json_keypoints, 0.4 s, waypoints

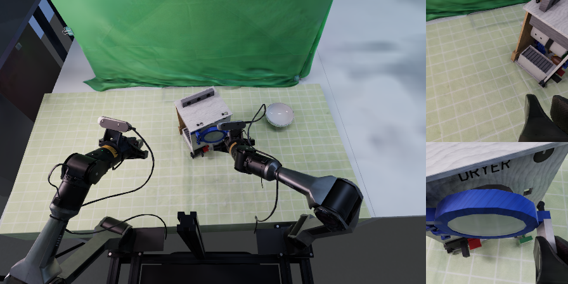R 314 -71 156, 70 13 -71, 17 -98 -2, 7. L 227 222 285, 68 -24 -69, -30 -95 3, 18. Camera -136 -10 934, 49 0 -87, 1 -100 0
{"right": {"points": [231.0, -86.8, 240.4, 312.1, -57.7, 155.8, 316.7, -84.1, 155.4]}, "left": {"points": [144.8, 250.9, 368.1, 221.2, 204.3, 286.0, 232.5, 240.2, 284.8]}}

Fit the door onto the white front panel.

{"right": {"points": [230.8, -85.2, 228.9, 311.1, -60.9, 142.5, 314.4, -80.6, 142.3]}, "left": {"points": [145.0, 250.8, 367.9, 221.4, 204.4, 285.7, 232.6, 240.1, 284.5]}}
